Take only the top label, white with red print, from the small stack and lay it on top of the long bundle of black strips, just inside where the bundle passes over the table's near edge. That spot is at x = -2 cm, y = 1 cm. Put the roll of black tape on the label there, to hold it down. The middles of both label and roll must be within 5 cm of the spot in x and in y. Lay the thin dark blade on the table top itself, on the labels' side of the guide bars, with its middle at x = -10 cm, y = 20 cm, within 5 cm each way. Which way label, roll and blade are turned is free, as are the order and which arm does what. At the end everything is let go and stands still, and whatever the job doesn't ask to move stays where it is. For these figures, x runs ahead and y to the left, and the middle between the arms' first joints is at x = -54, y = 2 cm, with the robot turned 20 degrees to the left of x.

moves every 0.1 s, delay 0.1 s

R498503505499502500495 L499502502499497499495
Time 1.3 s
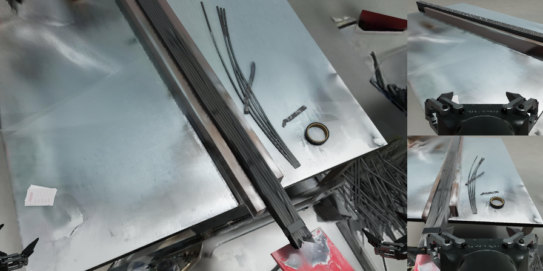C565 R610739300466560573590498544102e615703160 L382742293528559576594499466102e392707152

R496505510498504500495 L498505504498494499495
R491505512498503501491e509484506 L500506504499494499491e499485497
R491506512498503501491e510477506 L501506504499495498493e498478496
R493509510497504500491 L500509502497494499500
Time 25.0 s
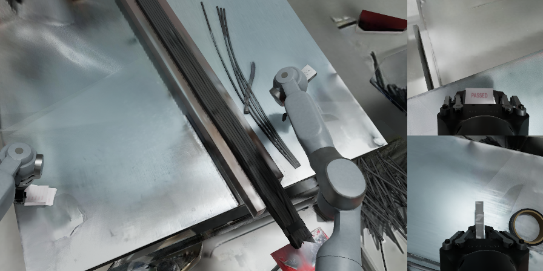C565 R580790412530592525564499423017e576704306 L350794331461592499497499600054e363688249

R503498500
R503498500
R503498500
R504498501
R504498501
R503498501
R502498501
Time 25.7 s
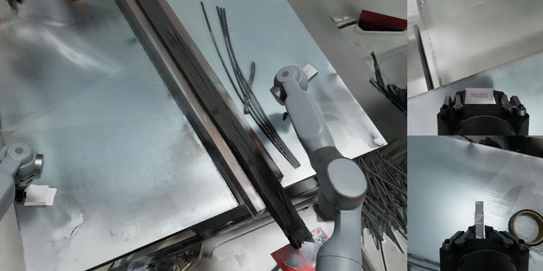C565 R581790412530592525564499423017e576704306 L350793331461592499497499600054e363688248

R502498501
R502498501
R502498501
R502498501
R502499501
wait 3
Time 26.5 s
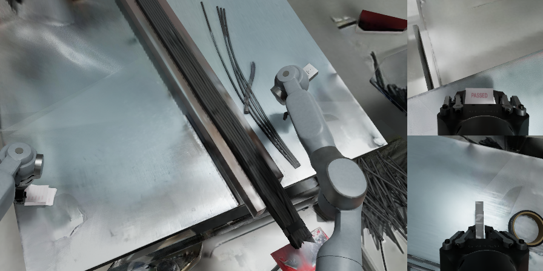C565 R581789412530592525564500423018e576703306 L350793331461592499497499600054e363688248

hold
R498498500500499500500e502499500
R491493502500496501500e505496499
R482487503501493501500e509493499
R474480504502489501500e514489498
R465476501502486501500e517486497
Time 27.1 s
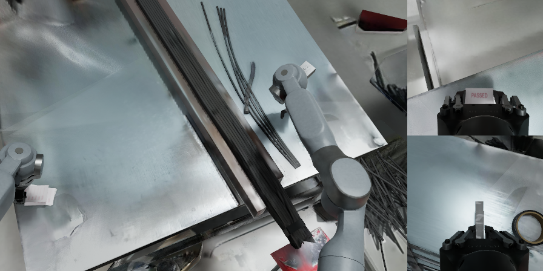C565 R576786413528592528569501428018e578701305 L350793331461592499497499600054e363688248

R459473497502483501500e519484496
R454471491501480501500e521483495
R452471483501479501500e523481493
R452471475501478500500e525480492
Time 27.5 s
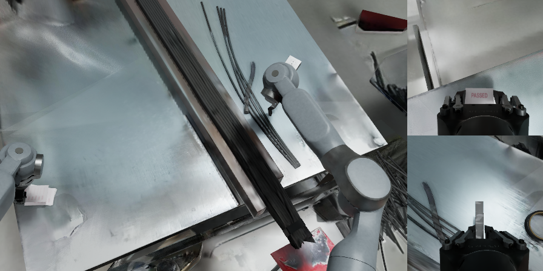C565 R559775411518592535585504447018e586695303 L350793331461592499497499600054e363688248

R453474466501477499500e525480490
R454476459500477499500e525481489
R457479452500478499500e524482488
R463482448500479499500e523483487
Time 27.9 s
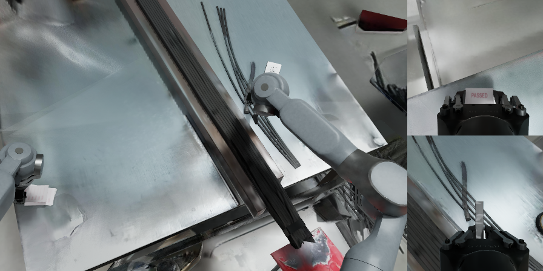C565 R541764397507591540597503476018e596687299 L350793331461592499497499600054e363688248

R469487445499480498500e521485487
R474490447499482498500e518487488
R479493451499484498500e516489489
R485495458499487498500e513491490
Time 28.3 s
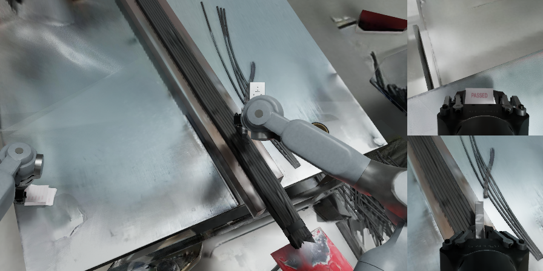C565 R529758377498592540600501503018e604681294 L350793331461592499497499600054e363688248

R490497467499491499500e510493492
R495499479499495499500e506496495
R499500491e503499498
R501501497
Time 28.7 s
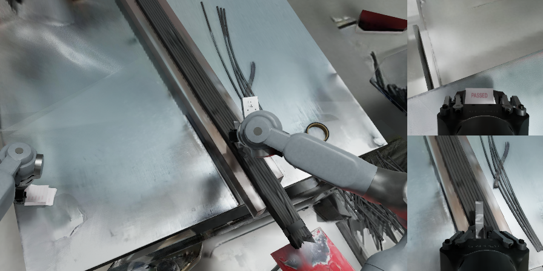C565 R525757366495592539599500514018e607679292 L350793331461592499497499600054e363688248

R501501499
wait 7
R480522487500495499500e491506507
R434568454500483498500e468518522
R397602413498471499500e446530533
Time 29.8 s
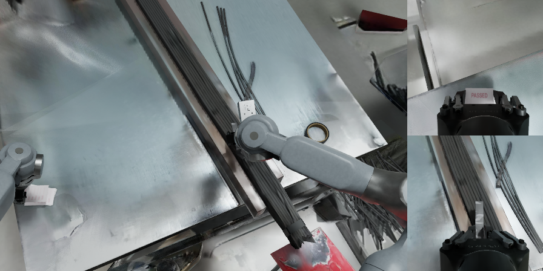C565 R519763363494591540598498519018e604681294 L350793331461592499497499600054e363688248

R432568430497479500500e464521520
R462538451498486501500e478514510
R481515483501494501500e489506505
R490511484498497500500
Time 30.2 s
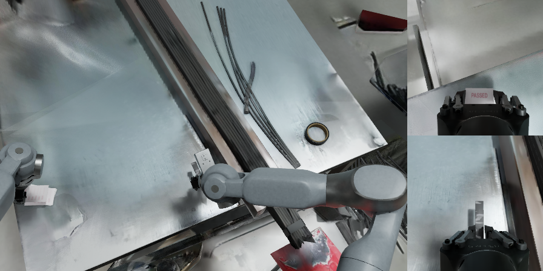C565 R493788340483592536590499544018e592688301 L350793331461592499497499600054e363688248

hold
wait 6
R499505500
R500510500
R500515498e490491504
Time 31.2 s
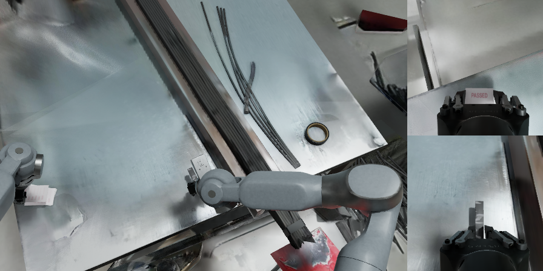C565 R492790339482592535589500545018e590689302 L350793331461592499497499600054e363688248

R500517498e488487505
R502511500
R502512500
R500514500
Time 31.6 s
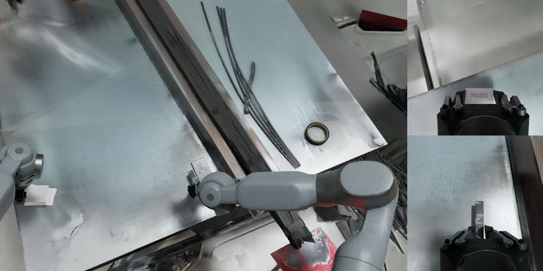C565 R492795339482592535589500545018e587687304 L350793331461592499497499600054e363688248

R501515498e490494504
R501512498e489490504
R501506500
R501505500
